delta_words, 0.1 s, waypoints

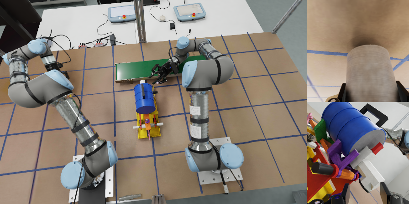R -26 869 564, -74 -2 -68, -46 -72 52, 48. L -666 939 558, 26 71 -66, 94 -1 35, 71. Camera 1019, -2 91 42, 100 2 0

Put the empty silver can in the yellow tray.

R right 1 ccw 1 close 1 L up 5 away 2 tipaway 0 close 39
